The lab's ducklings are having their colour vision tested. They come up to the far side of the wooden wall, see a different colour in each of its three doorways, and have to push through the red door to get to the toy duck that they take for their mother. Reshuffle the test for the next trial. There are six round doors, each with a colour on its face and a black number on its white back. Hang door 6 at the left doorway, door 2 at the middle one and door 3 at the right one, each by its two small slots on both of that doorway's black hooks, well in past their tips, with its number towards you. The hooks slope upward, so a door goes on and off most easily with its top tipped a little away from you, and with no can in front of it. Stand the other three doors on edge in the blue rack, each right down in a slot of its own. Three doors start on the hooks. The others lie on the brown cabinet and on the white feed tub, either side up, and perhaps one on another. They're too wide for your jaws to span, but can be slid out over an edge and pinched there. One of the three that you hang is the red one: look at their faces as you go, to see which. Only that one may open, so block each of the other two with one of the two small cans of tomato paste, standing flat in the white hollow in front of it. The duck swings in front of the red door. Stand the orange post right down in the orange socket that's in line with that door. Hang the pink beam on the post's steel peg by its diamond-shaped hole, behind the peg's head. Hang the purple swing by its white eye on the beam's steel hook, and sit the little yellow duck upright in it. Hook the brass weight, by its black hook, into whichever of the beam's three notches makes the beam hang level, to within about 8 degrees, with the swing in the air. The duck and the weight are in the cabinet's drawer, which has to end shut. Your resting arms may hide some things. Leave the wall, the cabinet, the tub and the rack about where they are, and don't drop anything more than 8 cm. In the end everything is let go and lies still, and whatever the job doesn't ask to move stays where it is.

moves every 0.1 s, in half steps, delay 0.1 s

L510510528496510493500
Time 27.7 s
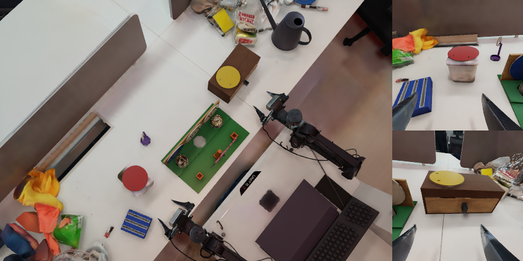C576 R572846374431522569568489572088 L467844253419521555558508581088

L521520554490518489500
L518512553493516492500
L514502552496514493500
L516506560493518492500
L516504554496516493500
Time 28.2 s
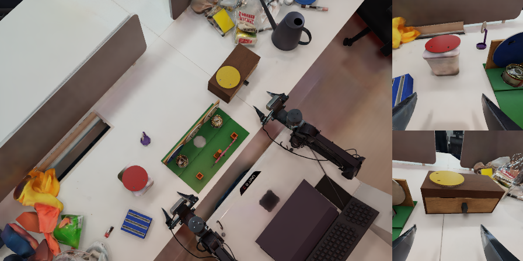C576 R572846374431522569568489572088 L472851266432536564571509570088

L517506556496516493495
L519508563494520489495
L517506557497518491500
L521506561497520491495
L523512566494522487495
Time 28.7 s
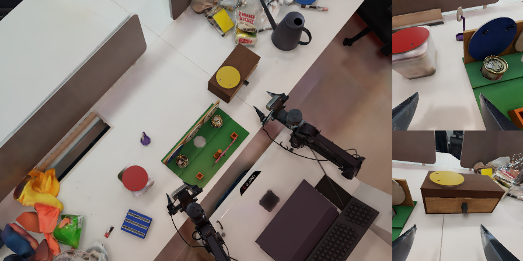C576 R572846374431522569568489572088 L477855277445546569580508559083

L520510559494520489500
L522510558495520491500
L522512560492520490500
L521512556492520490500
L512504536498512494500
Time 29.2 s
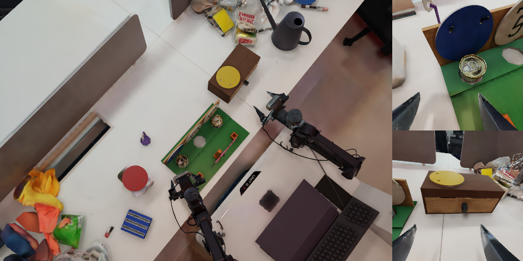C576 R572846374431522569568489572088 L482860291462558572590504544079

L513506527496510495500
L512504530496510495500
L512506530496512495500
L512508521496510495500
L510506518497508497500
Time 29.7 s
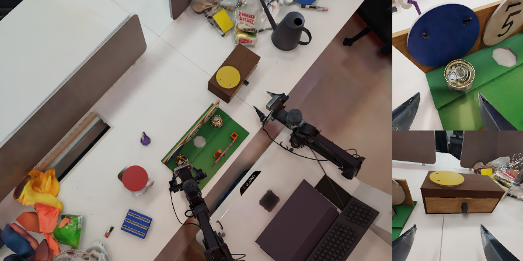C576 R572846374431522569568489572088 L484862297469562572592502538079

L510504516499508496500
L510504516499508496500
L508504516497508497500
L508504516497506497500
L507504508
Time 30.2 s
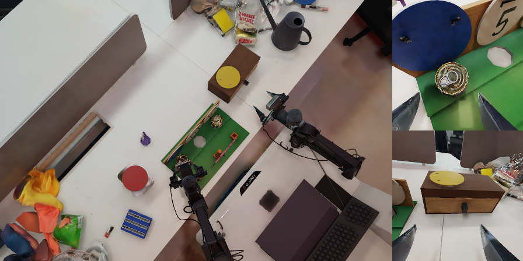C576 R572846374431522569568489572088 L486863301474564572594501533079

L505502502
hold
hold
hold
hold
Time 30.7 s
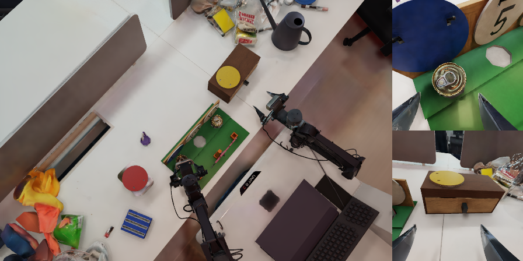C576 R572846374431522569568489572088 L486864301475565572595500533079

hold
hold
L494510515
L489518525
L486516528504500501500
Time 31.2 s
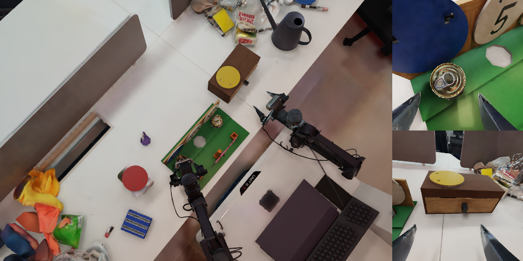C576 R572846374431522569568489572088 L486866302476566571595500532079

L488508525506498500500
L491500516
L494500513
L494504513
L494506515
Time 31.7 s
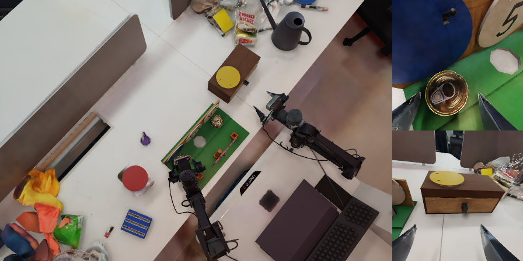C576 R572846374431522569568489572088 L484868306476565572595499532079

L493504515
L493502511
L495502510
L498502511
L496500508
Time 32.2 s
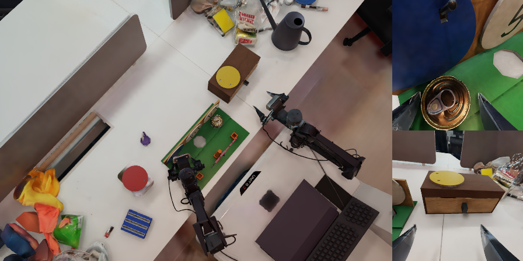C576 R572846374431522569568489572088 L483870308476565572595499532079

L498498505
L499496503
L499496503
L499496503503498501460
L499496503503500501460
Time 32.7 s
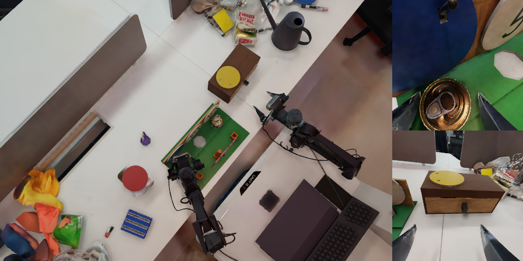C576 R572846374431522569568489572088 L483871309476565572595499532072

L498498501503500501460
L498500501500500500460
L498500501500500500460
L500500500500500500460
hold
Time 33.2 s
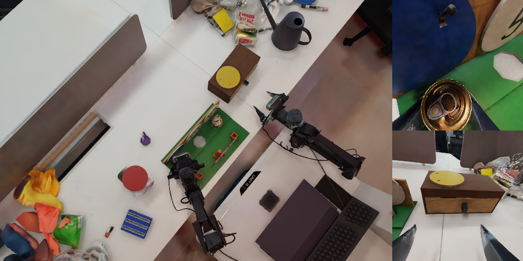C576 R572846374431522569568489572088 L483870309475564573595499533052

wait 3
L500488500
L499474498
L503472490500512500490
L507478483501524502490
L514492474499536503490
L521500470498542501490
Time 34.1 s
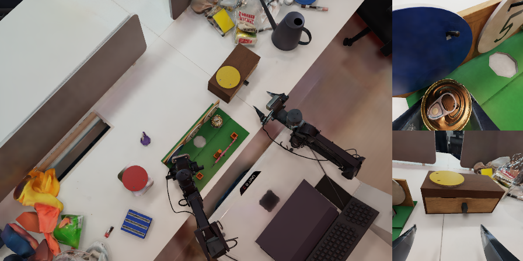C576 R572846374431522569568489572088 L483866307481564575597499525052

L523502469498546501490
L524500471501548502490
L526500470501548502490
L526500470501548502490
L526498470502548499490
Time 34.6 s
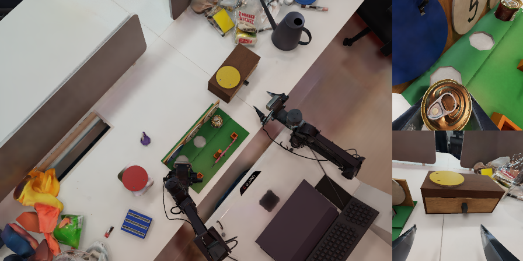C576 R572846374431522569568489572088 L486867299508565576599500490052

L526498470502548499490
L528502469501544497490
L526502472501540497490
L524500477501534497490
L521502487503522497490
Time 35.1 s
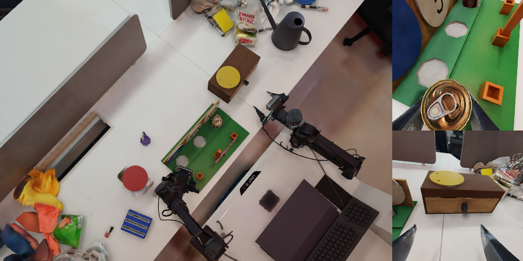C576 R572846374431522569568489572088 L488867293527565571593500464052

L519508494503512497490
L514512497502508495490
L510512499502506495490
L510506499504504494490
L511498501505504496490
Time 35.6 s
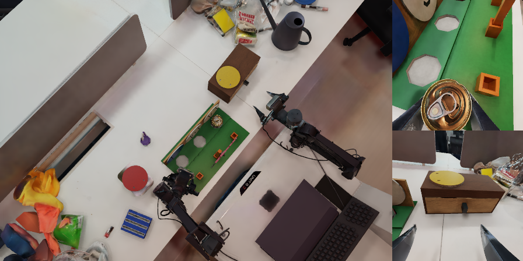C576 R572846374431522569568489572088 L489870291532565569590501457052

L511498501503504497490
L511498501
L510498499
L510498499
L508498499
L506498500
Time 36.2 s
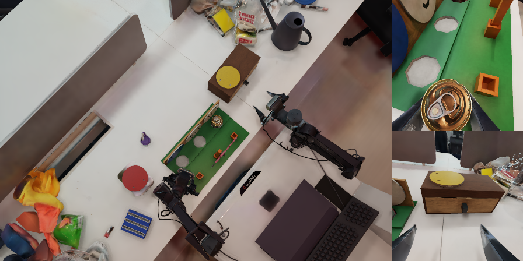C576 R572846374431522569568489572088 L490870291533564569590501456052

L506498500
hold
hold
hold
hold
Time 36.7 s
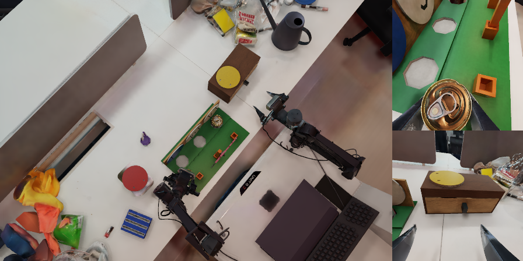C576 R572846374431522569568489572088 L491870291534564569590500456052

hold
L500500500499500498523
L500500500500500500523
L498500501500500500519
L501502497
L505504496
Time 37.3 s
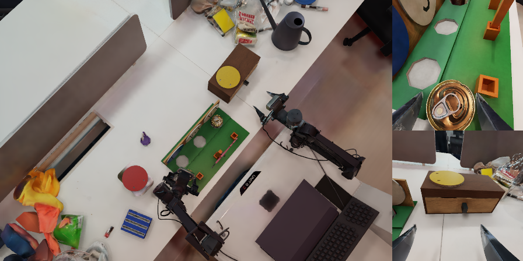C576 R572846374431522569568489572088 L490869292533563570590501456073

L505504496
L505502496
L498488482
L490474465
L480442473504502505500
L483418487505506509500
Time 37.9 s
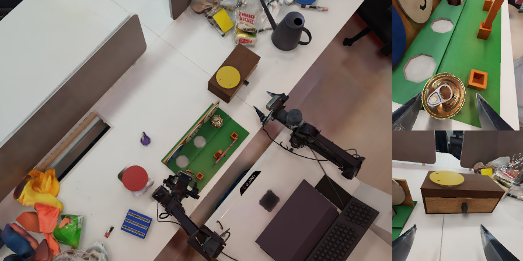C576 R572846374431522569568489572088 L490866288536563568589497455074

L499410522507510508485
L512414549504512507485
L517424575504514507482
L514432584504510505489
L504454581499506504476
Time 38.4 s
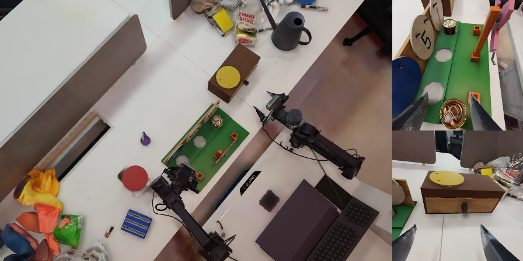C576 R572846374431522569568489572088 L494846297543561567583502445053

L498468575498504505480
L493476568498502505490
L493482572499502504489
L489486573499502504490
L486488570499502504494
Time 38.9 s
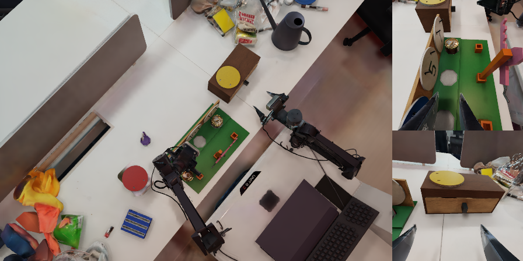C576 R572846374431522569568489572088 L497839314549560563579500438025

L484492548
L483498537500498506500
L481500538500500506500
L480500541502500506500
L482500534502500506500
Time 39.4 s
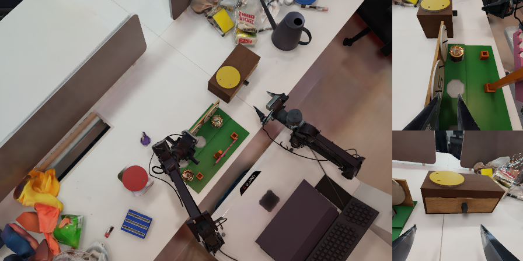C576 R572846374431522569568489572088 L496839325552560560576498435022

L484498527
L485496524504500505500
L484496522
L486494522504500505500
L489494523
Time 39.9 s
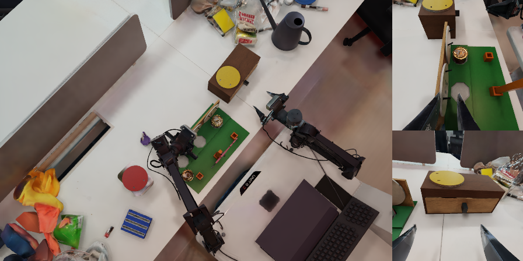C576 R572846374431522569568489572088 L495840330553561559575497434022

L488494521504500505500
L488494515
L488494508
L488492508504498505500
L488492508506498504500
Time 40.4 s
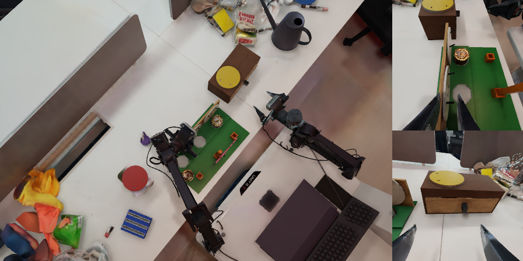C576 R572846374431522569568489572088 L495840332554561558575497434022

L489494506
L493498504
L494500502
hold
hold
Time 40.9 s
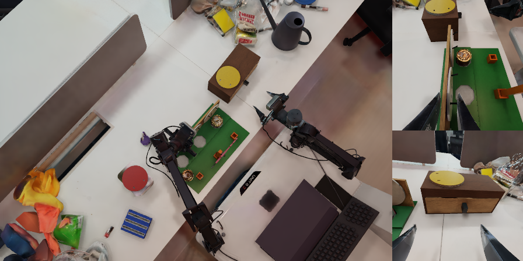C576 R572846374431522569568489572088 L494839333553560560575500434022

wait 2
L505510509
L508518516499498503500
L511522520
L510520516
L506516513
L506514513
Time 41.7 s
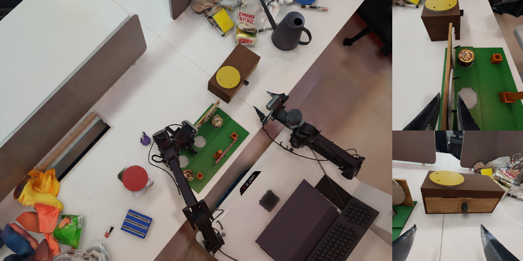C576 R572846374431522569568489572088 L495842335551561560576501434022

L508514512
L507512508
L504510507
L504512507
L506510506
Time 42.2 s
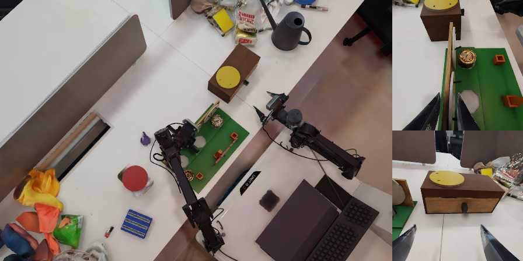C576 R572846374431522569568489572088 L497844337551561560576501435022

L505506502
L501504502
L501504502
L501504502499498498478
L501504502499498498478
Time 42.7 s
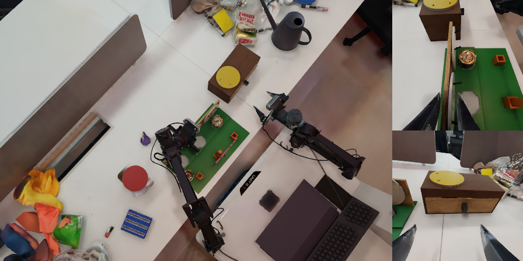C576 R572846374431522569568489572088 L497845338551561560576501435016

L500502500500498500491
hold
hold
hold
hold
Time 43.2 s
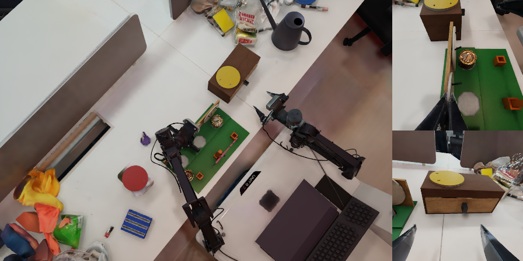C576 R572846374431522569568489572088 L497845338551561561576500435004

hold
hold
hold
L498498501489500487497
L497496499478502474497
L504490494474502467497
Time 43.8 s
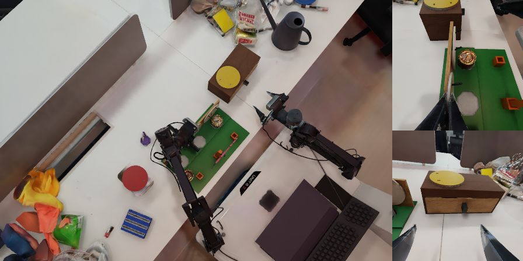C576 R572846374431522569568489572088 L497845338554561558576495435004

L509486490476500468497
L518482485484500478497
L526478483492502484497
L524478483499502490497
L524474483501502491497
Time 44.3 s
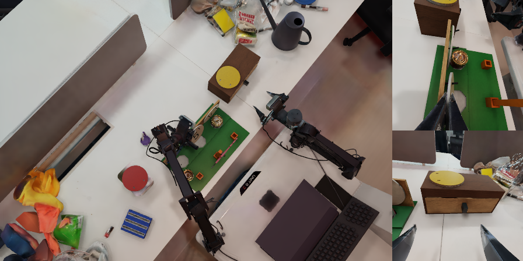C576 R572846374431522569568489572088 L498844337561561550575476438004

L525470479502502493497
L527468474499500492497
L508468455501488496497
L488472439502478499497
L474474441503474501497
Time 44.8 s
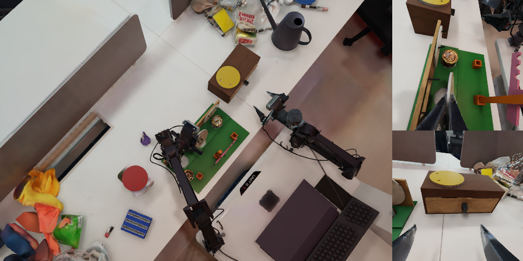C576 R572846374431522569568489572088 L501840327558562553578475443004

L469476445503472503497
L473482439503472503497
L476482447503474503497
L472482448504472505497
L470482443504470505497
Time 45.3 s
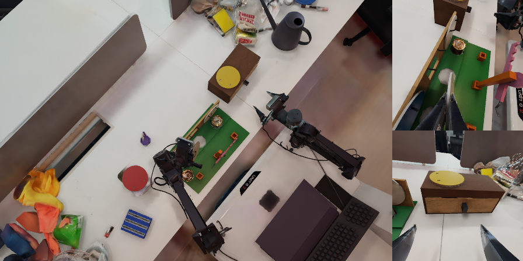C576 R572846374431522569568489572088 L495837314543564564590479461004

L475484451503476503497
L474484454505474502497
L472486444504470505497
L474486454504476505497
L473486457506474504497
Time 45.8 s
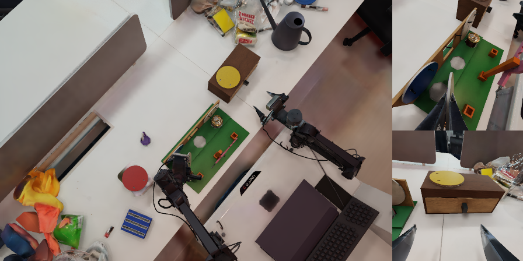C576 R572846374431522569568489572088 L488835299520565573598486485004

L469490447506470506497
L475488458506476504497
L472488461506474504497
L466490450506470506497
L473490463504476505497
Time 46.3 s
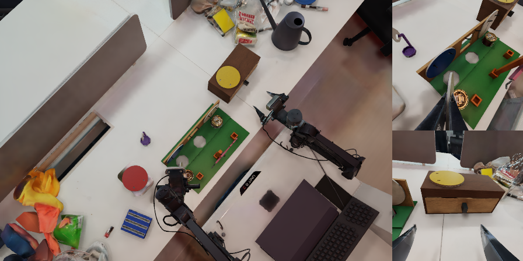C576 R572846374431522569568489572088 L482834289502564577599491506004

L470490462504476507497
L464492451507470508497
L473492465506478506497
L472492467506476506497
L461494454507470508497
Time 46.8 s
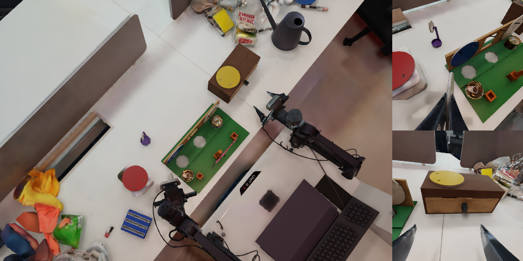C576 R572846374431522569568489572088 L475834278481562576596497527004

L449494443510462509497
L450494445510462511497
L448496448510462511497
L445496449510462511497
L443498450510460511497
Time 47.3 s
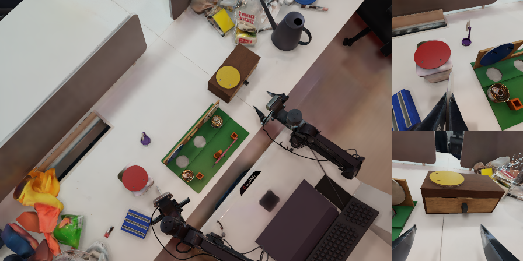C576 R572846374431522569568489572088 L462835263450555567581502558004

L442498452511460513497
L440498453513460513497
L437498452513462513497
L439498457513464513497
L446498466510470511497
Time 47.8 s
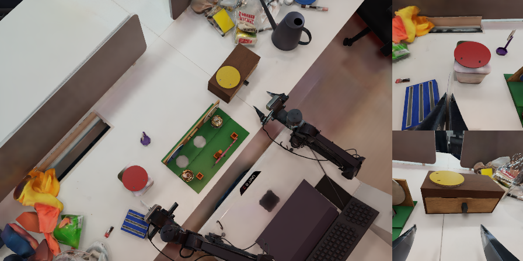C576 R572846374431522569568489572088 L450838252429548552560503580004

L453494474510476509497
L470490485507486508497
L475492489506488506497
L477494489506488506497
L477496487506488504497
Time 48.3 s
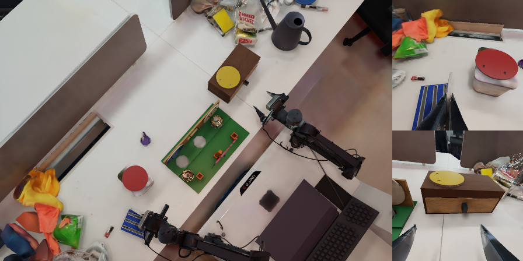C576 R572846374431522569568489572088 L443839247419543541546502589004

L478494491504492505497
L480494492504492505497
L483494493504494505497
L483494493504494505497
L483492493504494505497
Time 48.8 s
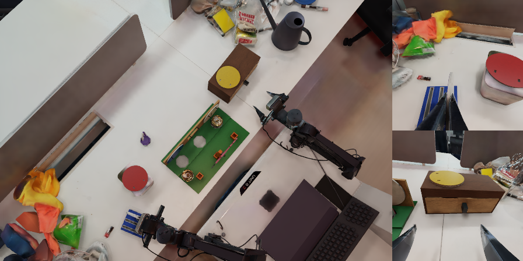C576 R572846374431522569568489572088 L439840244416541535539501592004

L488492496504494505497
L491492499
L494492502
L495492504
L497492503
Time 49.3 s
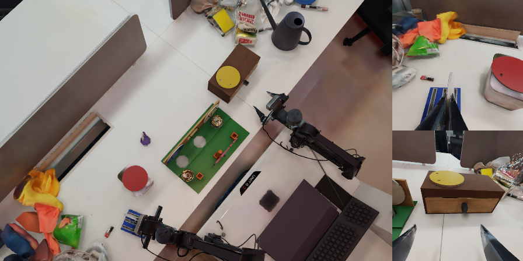C576 R572846374431522569568489572088 L437840243414540532535500594004

L497492503
L497492503
L499494503
L499496503
L499496503
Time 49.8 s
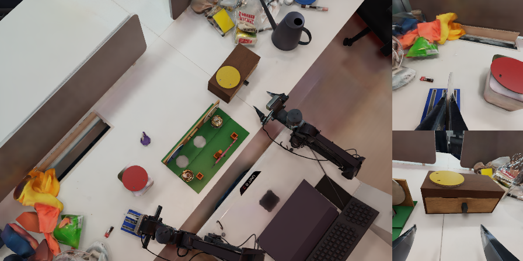C576 R572846374431522569568489572088 L437840243414539533536500593004

L498496501
hold
hold
hold
L501506502500502500497
L503514503498504501497
